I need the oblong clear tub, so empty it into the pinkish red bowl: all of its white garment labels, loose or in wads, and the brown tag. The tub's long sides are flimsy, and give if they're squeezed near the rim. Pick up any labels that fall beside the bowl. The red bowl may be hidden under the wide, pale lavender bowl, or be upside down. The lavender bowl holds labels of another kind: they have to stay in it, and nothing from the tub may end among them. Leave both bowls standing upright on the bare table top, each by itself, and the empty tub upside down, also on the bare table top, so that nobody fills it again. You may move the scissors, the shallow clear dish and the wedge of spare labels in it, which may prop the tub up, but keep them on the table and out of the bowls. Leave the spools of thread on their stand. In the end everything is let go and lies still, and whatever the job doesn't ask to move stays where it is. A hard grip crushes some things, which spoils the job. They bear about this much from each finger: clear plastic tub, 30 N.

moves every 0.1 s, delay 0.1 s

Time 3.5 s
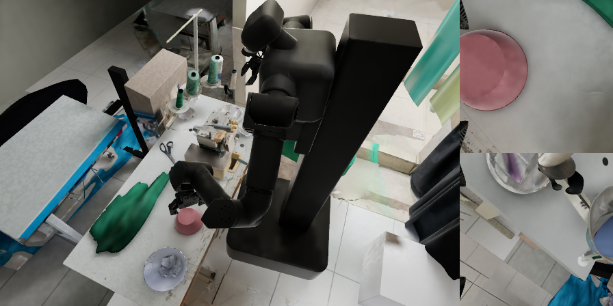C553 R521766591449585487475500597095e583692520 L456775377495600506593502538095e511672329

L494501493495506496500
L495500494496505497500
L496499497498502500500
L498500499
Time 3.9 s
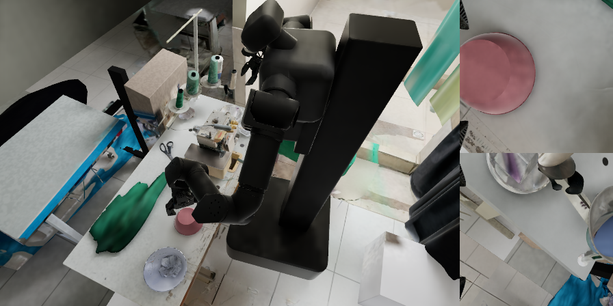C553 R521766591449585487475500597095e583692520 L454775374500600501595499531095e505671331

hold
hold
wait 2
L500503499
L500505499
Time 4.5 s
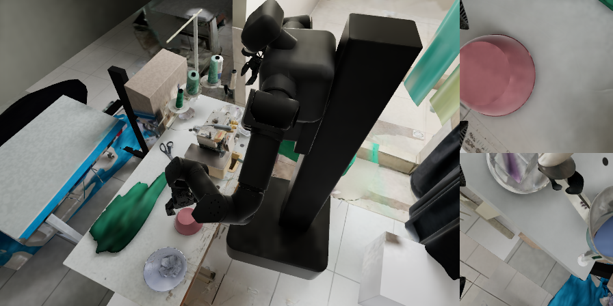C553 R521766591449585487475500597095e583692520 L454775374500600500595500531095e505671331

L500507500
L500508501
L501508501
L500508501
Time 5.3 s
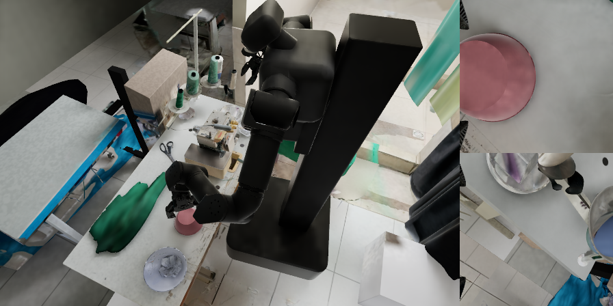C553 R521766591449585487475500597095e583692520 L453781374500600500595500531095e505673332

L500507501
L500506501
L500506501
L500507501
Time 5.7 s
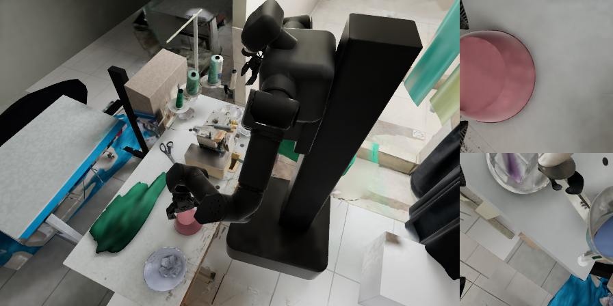C553 R521766591449585487475500597095e583692520 L454783373500600500595500531095e505674333

L500507501
L500507501
L500505501
L500502501500500500495
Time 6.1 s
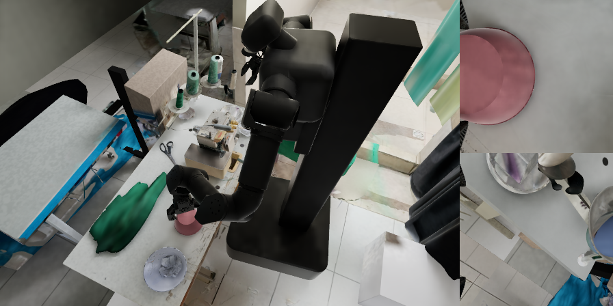C553 R521766591449585487475500597095e583692520 L454786373500600500595500531095e505675334

L499501502500500500495
L499500502500500500495
L501500502500501500490
L502501502500501499490
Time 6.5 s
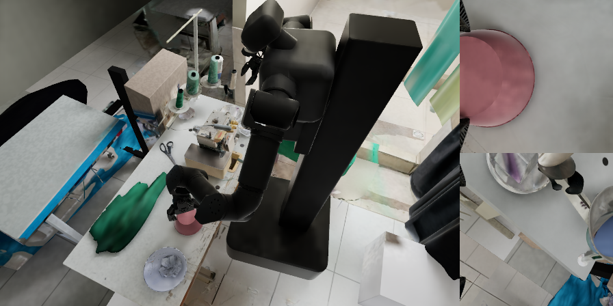C553 R521766591449585487475500597095e583692520 L453786373499600500595501532091e505676335

L502501502500500499490
L503501502500500499490
L503502502500500499495
L500500500500500500495
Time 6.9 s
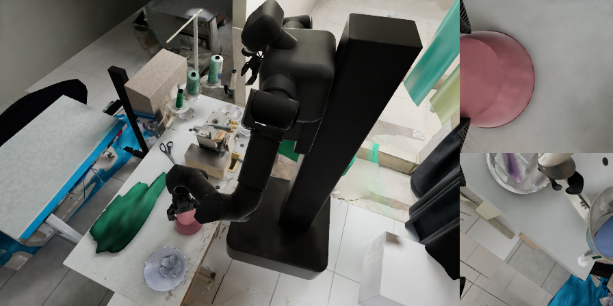C553 R521766591449585487475500597095e583692520 L453786373500600500595500531089e505675335

L500500500500500500495
L500500500500500500505
hold
R502493492500497504500 L500493503504502504500
R505486485500494508500 L499486507507504508500
R511483479500492510490 L499479506509506512500
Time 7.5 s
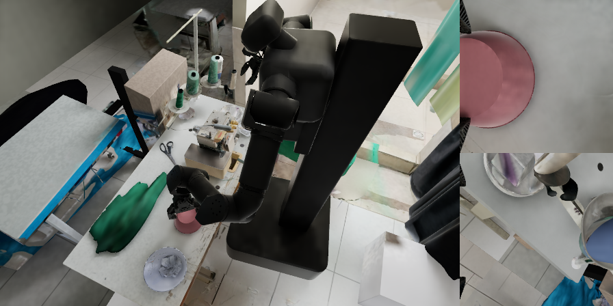C553 R520764588445582485472499596095e584692519 L452784375496600504596503529089e507673332

R512481475500490512490 L500476508511507514500
R513480474500490512486e528490493 L502476506511507513500
R513481474500490511490e529488496 L502476507511507513500
R514482473501488509488 L502476507511507514500
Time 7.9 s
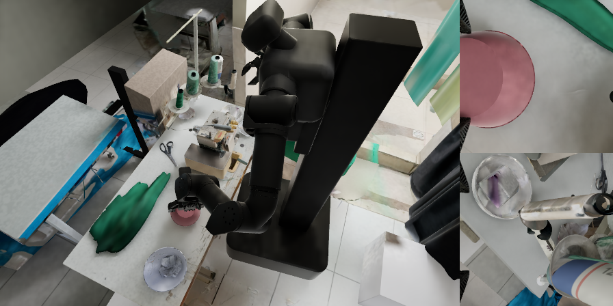C553 R522754578433570476459492591083e592690516 L451774380477595522596519522089e515663321

R511481473501488510492 L503477507510507513500
R508480474501488510489e520488501 L504478507510507512500
R507481473500489510492e522485504 L503477508511508513500
R508482472500487508489 L504479507510508513500
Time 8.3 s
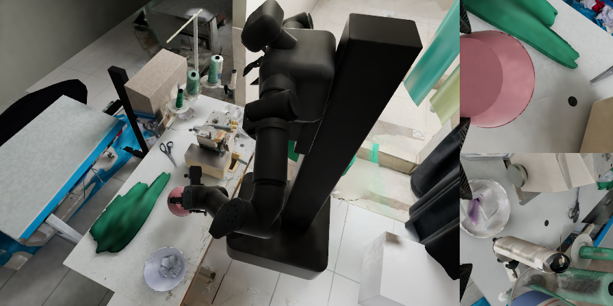C553 R525745567427559465446482582071e600686515 L450762385460582541592536517089e517649315

R506482471500487507492 L504480507510507513500
R500479473501487508489e513488508 L503479509510507513500
R497479473501486508492e514485512 L502479509510508513500
R498481472500485505489 L500478511511508513500
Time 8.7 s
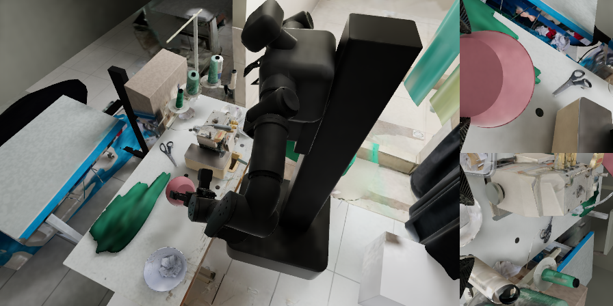C553 R525736556427549452435473571059e605682517 L450752390451564558584552515089e515641313

R495480473499486505493 L498478511511506514500
R491478474499486505490e506487517 L497477512512506514500
R489478475499486505493e507483522 L496475514512506514500
R490480474498485503490 L493474514511506515500
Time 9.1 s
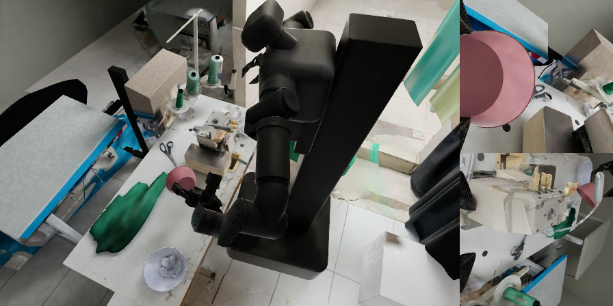C553 R522726545434543438425468557048e607678522 L451742396447543574575565516089e522648314

R487479475498486502493 L494474516512506515500
R483477478498486502495e496485527 L493474515512506515500
R482476479497486503500e493481533 L493474516512506515500
R484480479497486501500 L492473517512506515500
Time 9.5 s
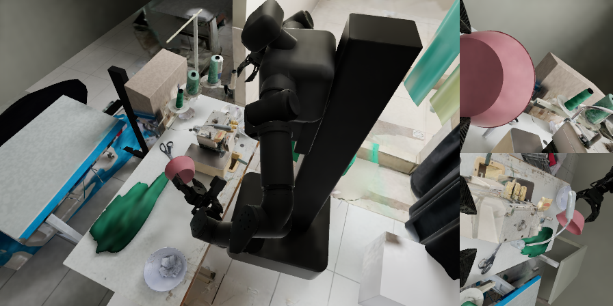C553 R516717536446537425416466543040e606674531 L451732403449518584562576521089e526659318

R483479480496486500500 L492473518512506515500
R479476482496487501500e480487530 L492472518512506515500
R478476483496487502500e477485532 L492472518512507515500
R480478483496487501500 L493473518512507515500
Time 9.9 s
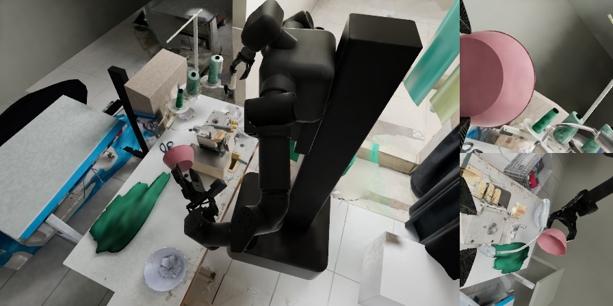C553 R508708528460531414410467530040e600669542 L450721410457492590547583529089e524671325

R478478484495488500500 L492472519512506515500
R477476484495488501500e468492523 L493472520513506515500
R476476484495488502500e466491523 L493471520513507515500
R486487492498492501500 L493482512507504508500
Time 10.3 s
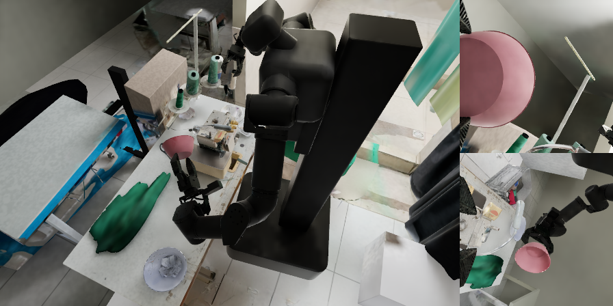C553 R500698521476523406406469516040e589666550 L450711418471468590533585541089e517680334

R494495498 L494492504502500503500
hold
hold
hold
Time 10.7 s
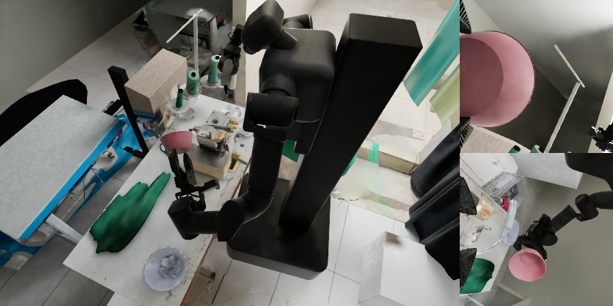C553 R497696520480522405406468512040e584666553 L448708420474463589530585544089e514682337

hold
R497501496499501499500e499502499
R488505483496501496500e494509496
R476509464493500494500e484519492
R464509446491498492500e474526487
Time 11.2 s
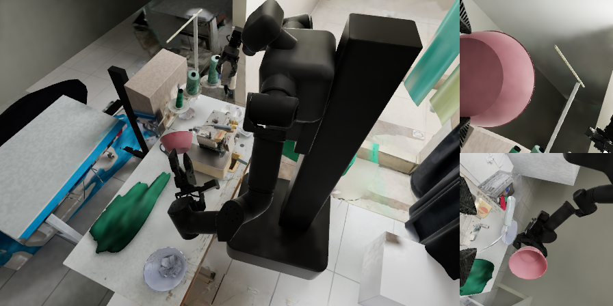C553 R494698515480519404405473515040e582668552 L448708420474463589529585544089e514682337

R455506430491496491500e464530484
R451502417493495492500e455529482
R453498409496493493500e449525481
R460496406500491494500e445520480
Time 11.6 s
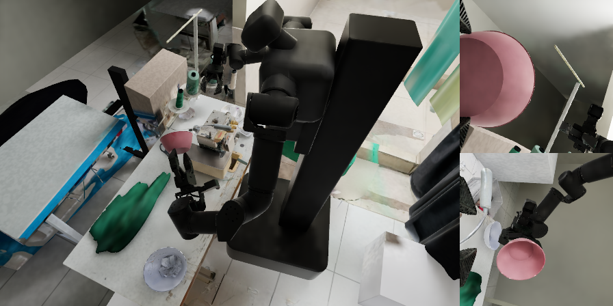C553 R476703486486512402401490513040e568678546 L448708420474463589529585544089e514682337

R468493410503491496500e446513481
R477492422505491498500e451507483
R486493441506493500500e461503486
R492494464504496501500e476500492
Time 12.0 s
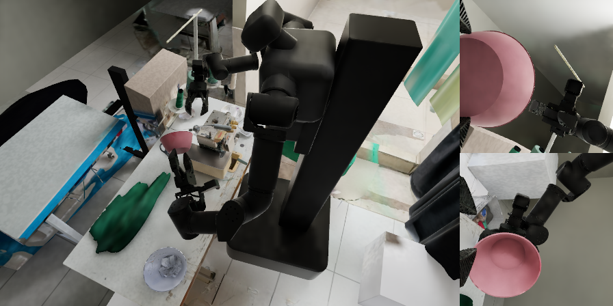C553 R464703453498518402400498502040e550684539 L448708420474463589529585544089e514682337

R497496485e489500497
R499499497
hold
hold
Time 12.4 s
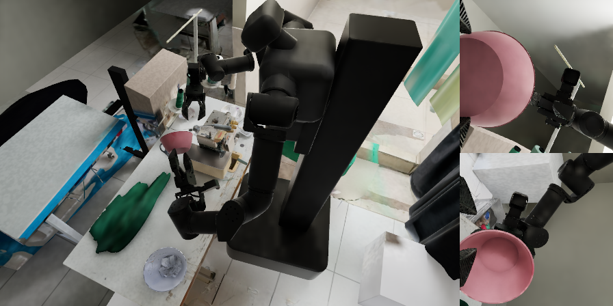C553 R463702447500521402400497499040e544684537 L448708420474463589529585544089e514682337

hold
R499502494498499499493
R499503488495499498493
R500503484494499498495
R501504485494499498500
R502504485494499498500
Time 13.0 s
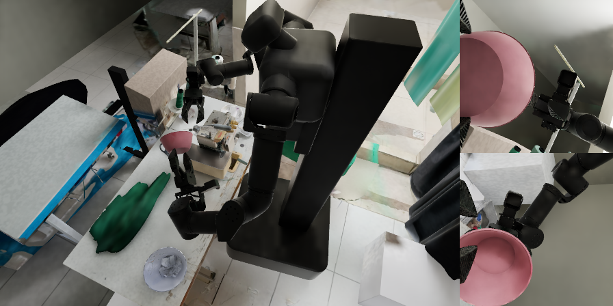C553 R462703443502515401400499498034e543686534 L448708420474463589529585544089e514682337

R502503488495500498500
R501502489496500498500
R501502489497500499500
R501502489498499499500
